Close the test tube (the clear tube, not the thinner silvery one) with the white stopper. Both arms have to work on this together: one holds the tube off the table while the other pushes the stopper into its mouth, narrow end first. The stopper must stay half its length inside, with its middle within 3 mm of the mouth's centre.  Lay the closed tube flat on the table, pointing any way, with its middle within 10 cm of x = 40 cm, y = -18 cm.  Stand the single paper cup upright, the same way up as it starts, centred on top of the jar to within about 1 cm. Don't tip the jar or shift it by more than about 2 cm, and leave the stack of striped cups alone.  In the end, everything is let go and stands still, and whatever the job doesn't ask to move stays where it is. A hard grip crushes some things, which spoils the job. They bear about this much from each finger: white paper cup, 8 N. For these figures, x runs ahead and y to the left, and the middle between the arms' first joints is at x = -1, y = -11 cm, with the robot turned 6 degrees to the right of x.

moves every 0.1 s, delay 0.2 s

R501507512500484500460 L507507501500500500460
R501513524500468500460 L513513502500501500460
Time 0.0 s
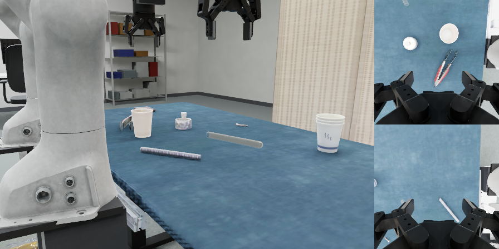C512 R523493436501600499411500454085e417409383 L462495549499600501412499453085e359409493

R503523539500459500460 L522523504500501500461
R504527544500455500470 L527525504500501500470
R505527547500454501479 L528525505500501500479
R505526546500453501488 L528525504499501500488
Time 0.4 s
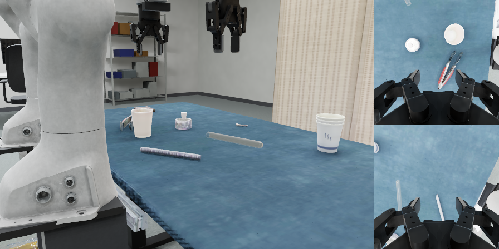C512 R522500448501600500445500417058e426406383 L468502550499600501411500454059e365406496

R506525546500453500500 L527525505
R505526546500453500500 L528525505
R504526547500454500500 L528525504500501500500
R505526546500454501500 L527526504
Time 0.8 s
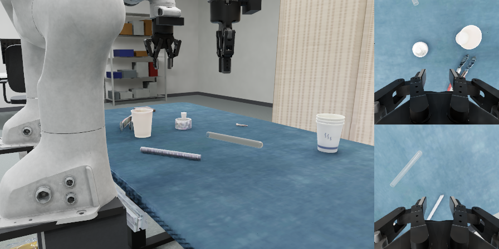C512 R523512469501600500515500401042e443402392 L479513552499600500411499455042e380402504

R505526546500453501500 L524528504
R504526547500453501500 L522530505500501499500
R504527547500454500500 L519532504
R504529546500454501500 L516533503500501500500
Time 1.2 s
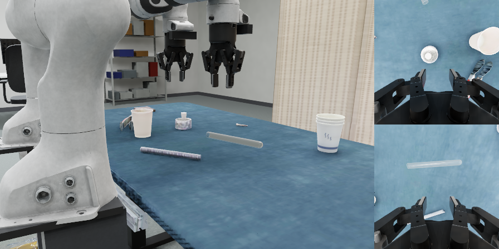C512 R524523488501600500578499437042e456403409 L489525554499600500410499456042e395402512

R504535540500453501500 L510530502
R504541534500453501500 L506526501500501500500
R503542521500454501500 L502519501
R502538511500454501500 L501514500500502500500
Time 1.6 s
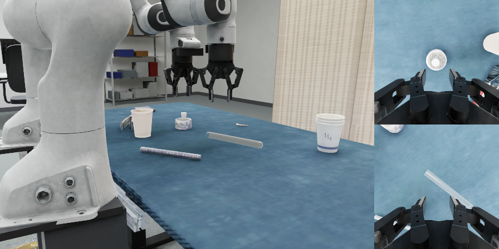C512 R525537506500600499600500505042e466409426 L494538555500600500409499458042e408404518

R503526503500458500500 L501507501
R502520501501463500500 L500502501
R501509501501481500500
R501503500500497500500
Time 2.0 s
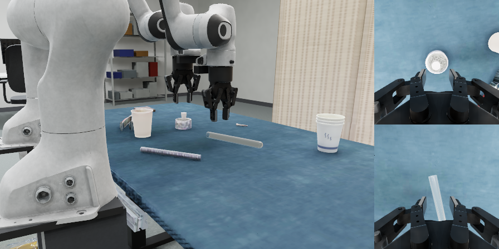C512 R525551510500600499575500566042e474415435 L495543555500600499409499459042e412406520

hold
hold
hold
hold
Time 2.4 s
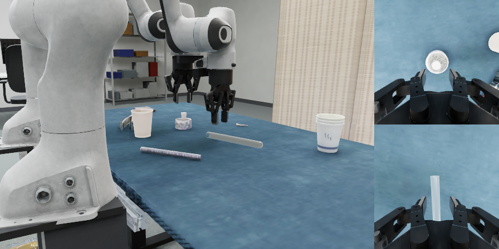C512 R525553511500600500568500573042e475416436 L495543555500600500409499459042e412406520

hold
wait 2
R501512496500499500500 L502511499
R502524492500498500500 L504522498
R502529493501497500500 L504527498
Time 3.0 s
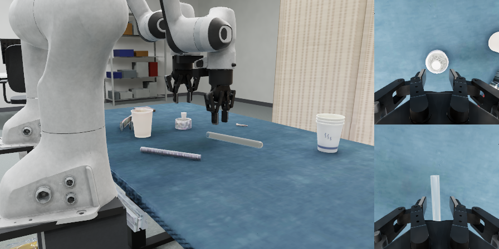C512 R525553510500600499568500573042e475416436 L495543555499600500409499459042e412406520

R502524497 L503522499
R500514501 L502512500
R500511501 L501509500
R500506501 L501506500
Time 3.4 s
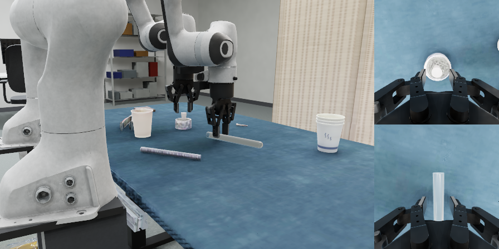C512 R526563508500600500566500575042e479420439 L495552554499600499409499459042e418409523

R501502501 L501503501
hold
hold
hold
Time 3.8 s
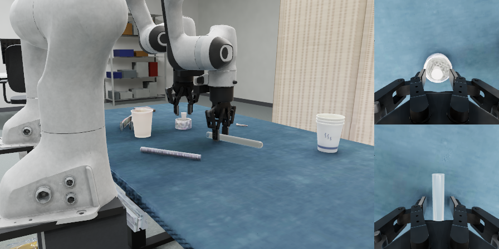C512 R526566508500600500566500575042e480421441 L495554555499600500409499459042e420409524

hold
R499500500500499500460 L501500500500499499460
R499500500500499500460 L501500500500499499460
R500500500500500500461 L500500499500500500461
R500500499500500500471 L499501499500500500470
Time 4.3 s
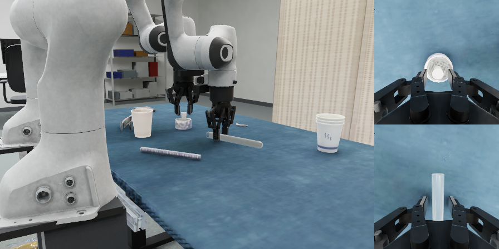C512 R526565508500600500565500576034e480421440 L496554555500600500409500459034e420409524

R500500500500500500480 L500500499500500500480
R500500500500500500480 L499500499500500500481
R500493500500500500480 L499492499500500500481
R500486500 L499483499500500500481
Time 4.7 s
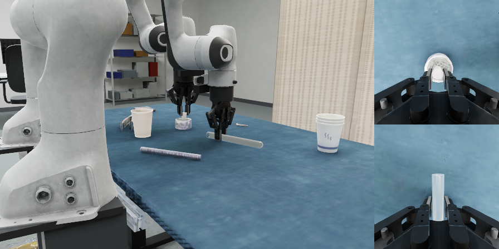C512 R526565508500600500565500576020e480421440 L496554555500600500409500459019e419409524

R500477500 L500470496491501497490
R499474499 L501465492483501494490
R497474498504506503490 L504467485475501490490
R495474497508512506490 L507472477474502489490
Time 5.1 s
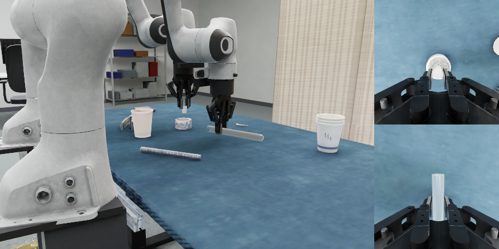C512 R526557508501600500565500576020e477417436 L496544553505599488409499459019e414407521

R492476493512516509490 L512479468473502488490
R489477492513518509490 L512483468473502489490
R484482489514518509490 L512486467473502489490
R481485487514517508490 L513488468473501489490
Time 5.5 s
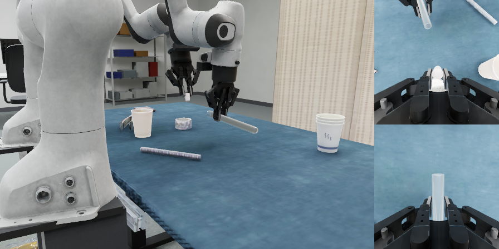C512 R524548507492599512579499561020e474412428 L499534543517588456408499461019e410405521

R483490487512515507490 L514493467474501488490
R485492489511514506490 L514497466474501488490
R490494493506508503490 L512503472477501490490
R492496493 L511505477479501491490
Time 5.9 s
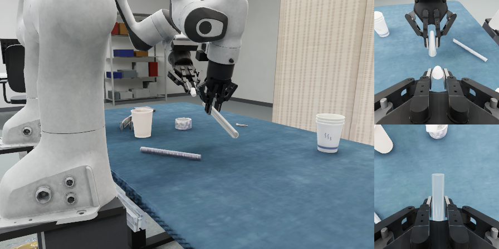C512 R518542501486594532592500538020e467407420 L504530529528560425407499464019e415408527

R496498497 L509504484489500495490
L507503488497500498490
L505498493
L502498497
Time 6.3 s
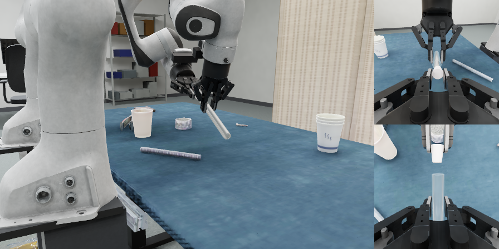C512 R515541499487592536594500535020e463405418 L507533520532539413406499465019e424414535

hold
hold
L501499499
L501499499
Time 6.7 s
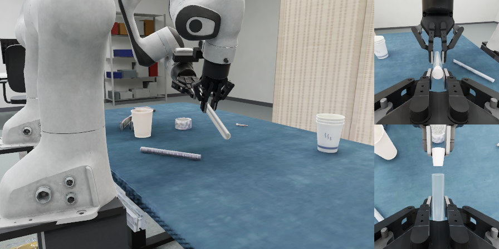C512 R515541499487592536594500534020e463405418 L508533519532539414406500465019e424414535

hold
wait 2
L501501497
L501502495
L501503494
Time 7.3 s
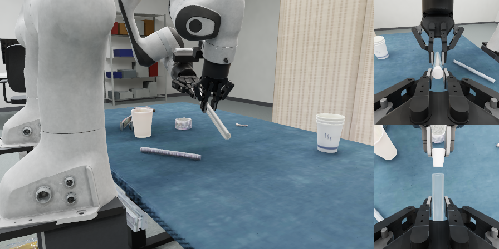C512 R515541499487592536594500534020e463405418 L508533519532539414406500465019e424414534

L501504496
L501503497
L502503496
L502504495
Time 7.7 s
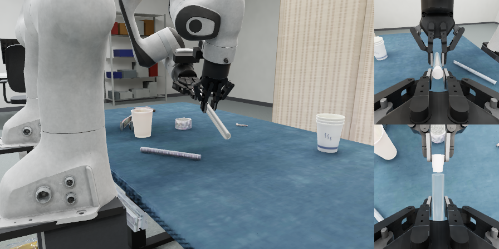C512 R515541499487592536594500534020e463405418 L509533517532539413406500465019e424414534

L502504494
L502504494
L502503494
L502504494
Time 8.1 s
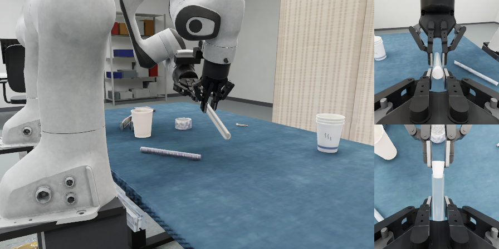C512 R515541499487592536594500534020e463405418 L510534515532539413406500465019e425415534

L501503494
L500501498
R500499502 L500500500
R500499502
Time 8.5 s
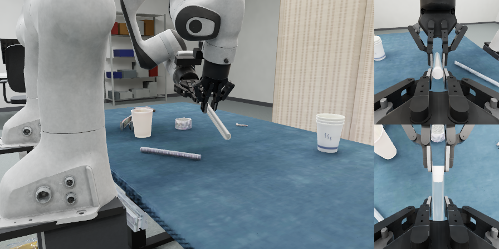C512 R515541499487592536594500534020e463405418 L510535513532539414406500465019e426415534

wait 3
L499500500500500500540
L499500500500500500540
L498499502500500500540
R501501497 L498498505500500500540
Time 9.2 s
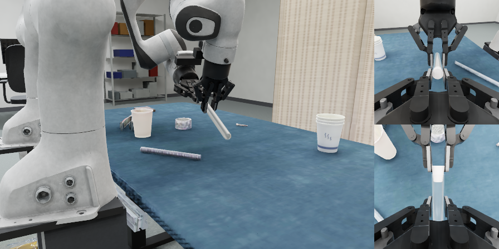C512 R515541500487592536594500535020e463405418 L510535513532539414406500465024e425415534

R501502497 L494493517502500501540
L490488528503500501534
R500506502496500498490 L479484540504500501526
R498513505491500497490 L470485544504500502517
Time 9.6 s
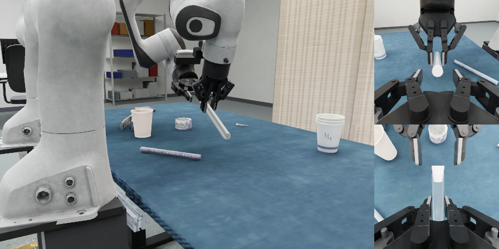C512 R515541500486592536594500534020e464406418 L509534517532540414406500465059e424414534

R496521511486500495490 L458495537504500502509
R497524513485500494490 L452502528504500502500
R499525512485500494490 L447509520504500502500
R500525510486500494490 L447510519504500501500
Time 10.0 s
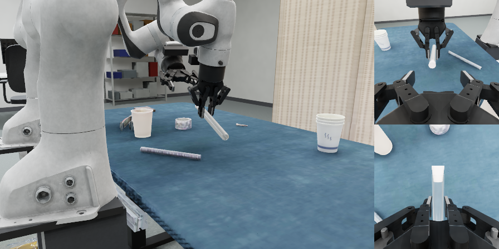C512 R513547503491597523594501535020e467408423 L495530534531546417406500465080e416410533

R501525508487500495490 L447510519505500501500
R500526507488501495490 L447511518505500502500
R502523504493501497490 L447512517505500502500
R502518502 L447514515504500501500
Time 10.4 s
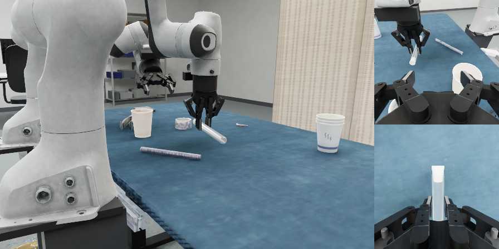C512 R511559507499600501594501534020e473414434 L470535542530553421406500465080e407407533

R503511498 L465521500504500501500
R502508498 L482526485505500502500
R500504500 L500522479505501502500
L505515484504500501500
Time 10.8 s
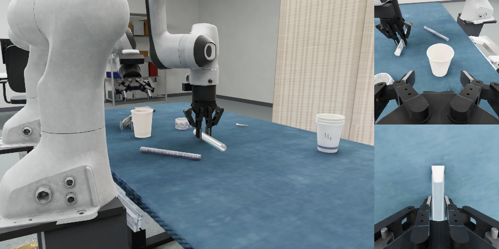C512 R512565507500600499594500534020e475417439 L455542544529557423406500465080e403406532

L503505495
hold
hold
L500499502
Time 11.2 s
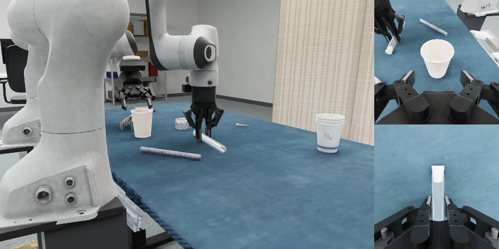C512 R512565507500600500594500534020e475418439 L456547538527561426406500466080e405406531

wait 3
R500500500500500500530 L503507492
R500500500500500500530 L507514482
R500486500500500500530 L509521476
R500473500500500500522 L509521478
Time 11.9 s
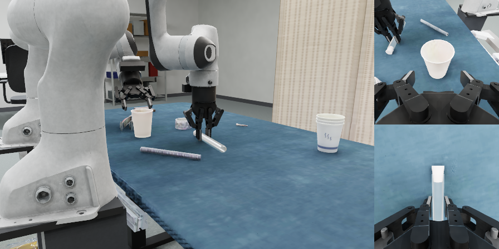C512 R512565507500600500594500534029e474417438 L457549535528561426406500465080e407407532

R500456494500500501513 L507516483
R501450490 L506513485
R506454478 L505510489
R508460470 L504508492
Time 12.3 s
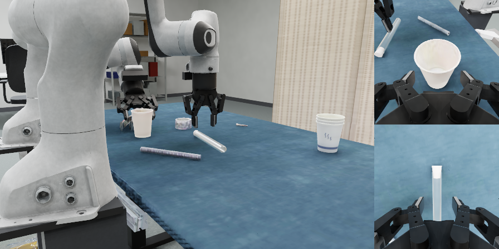C512 R513553507500600500594500534050e470412432 L460556528527561426406500465080e412409533

R507472469 L501505496
R506477475 L500502499
R501489489
R499497497
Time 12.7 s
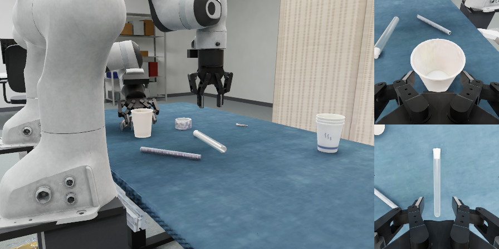C512 R517537496500600500594500534050e462405419 L461558525528561426406500465080e414410534

R498502501
hold
hold
hold
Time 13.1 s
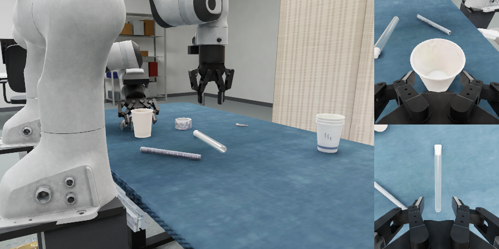C512 R517535494500600500594500534050e460405416 L461558525528561426406500465080e414410534

hold
L500500500500500500488
L500499500500500500488
L500499500500500500492
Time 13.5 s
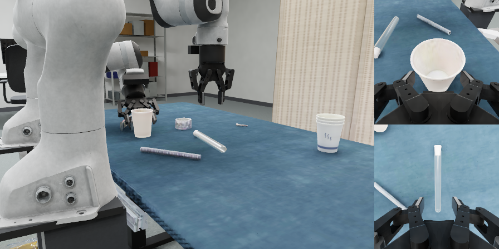C512 R517535494500600500594500534050e460405416 L461558525528561426406500465078e414410534

L500498500
L500497500
L500497499
L499488499
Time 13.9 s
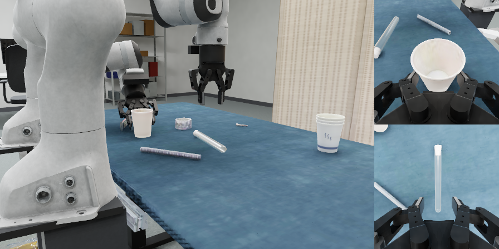C512 R517535494499600500594501534050e460404416 L461558525528561426406500465068e414410534

L499480499
L502466502
L503459504
L517465516
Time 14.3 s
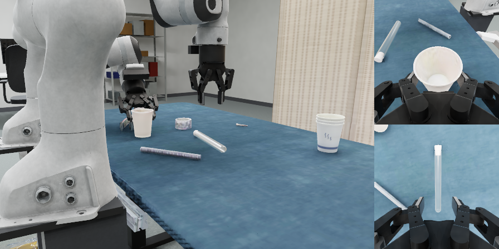C512 R517535494499600500594501534050e460404416 L462552525528561426406501465068e410407530

L528475526
L539491534
L540499535
L540502535
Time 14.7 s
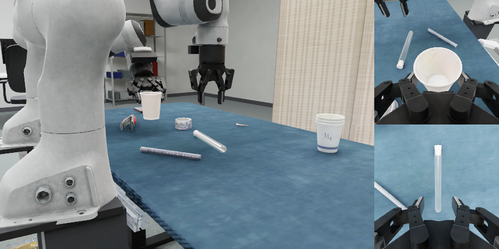C512 R517535494499600500594501534050e460404416 L470539533528562427406501465068e404405525

L540500535
L535499531
L529501526
L518506516
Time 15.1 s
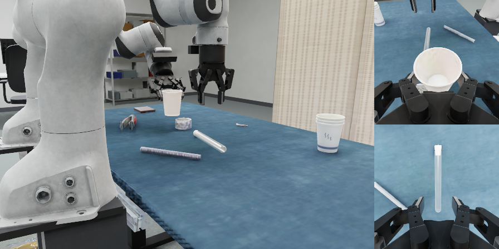C512 R517535494499600500594501534050e460404416 L487539548528562426406501465068e415411535

L512508511
L504505504
L502501501
hold
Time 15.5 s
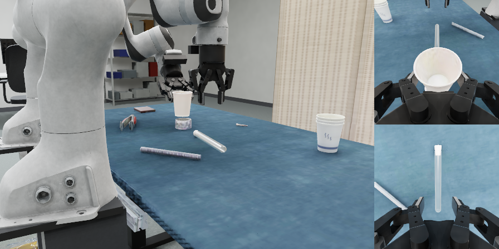C512 R517535494499600500594501534050e460404416 L495542555528561426406500465068e421415541

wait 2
L500504499
L501508498
L501511498
L502511499
L502508501
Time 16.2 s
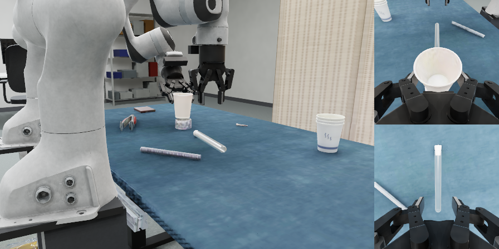C512 R517535494499600500594501534050e460404416 L495545554527561426406500465068e422417542

L502508501
L501505501
L501502501
hold
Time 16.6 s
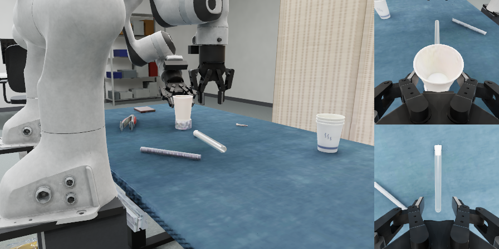C512 R517535494499600500594501534050e460404416 L495547554527561426406500465068e423418543

hold
hold
hold
L500500500500500500517
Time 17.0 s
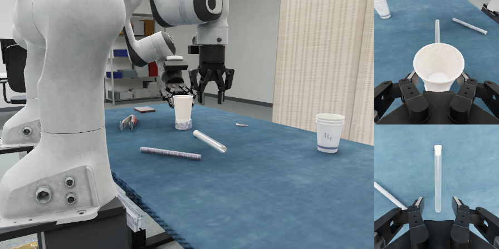C512 R517535494499600500594501534050e460404416 L495548555527561426406500465068e424418544

L500500500500500500517
L496492510500500500513
L493484519
L488471530
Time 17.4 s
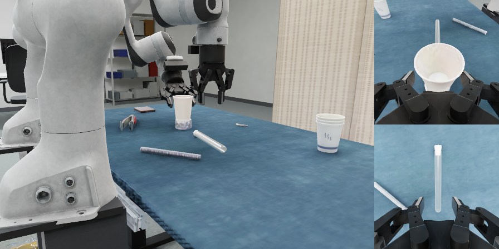C512 R517535494499600500594501534050e460404416 L495547555528561426406500465083e423418544

L487465533
L489468526
L492474519
L497489507
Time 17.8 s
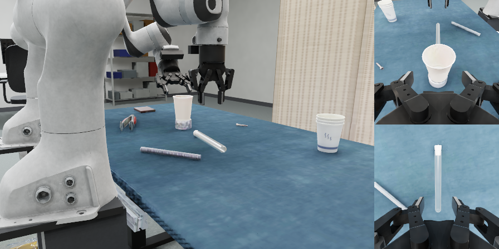C512 R517535494499600500594501534050e460404416 L491536567528561426406501465085e419416544

L499497501
L500502498
hold
hold
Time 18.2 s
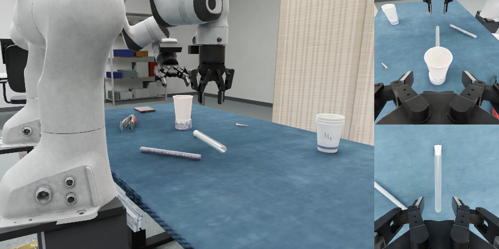C512 R517535494499600500594501534050e460404416 L489531570528561426406500465085e417415543

hold
hold
hold
hold
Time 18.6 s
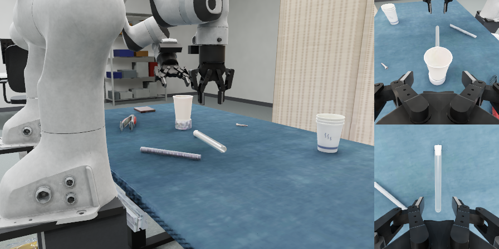C512 R517535494499600500594501534050e460404416 L490531570528561426406500465085e417415543

hold
hold
hold
hold
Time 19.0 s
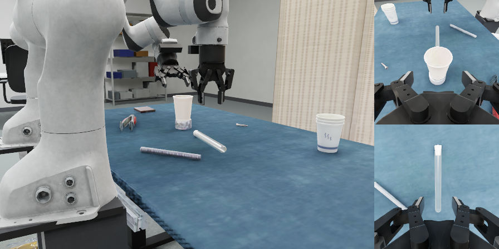C512 R517535494499600500594501534050e460404416 L490531570528561426406500465085e417415543

hold
hold
hold
hold
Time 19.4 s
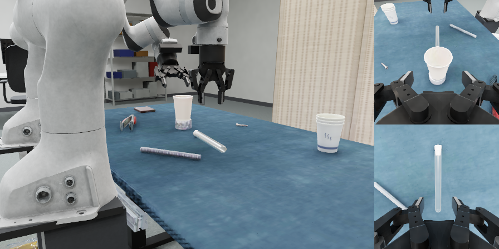C512 R517535494499600500594501534050e460404416 L490531570528561426406500465085e417415543

done
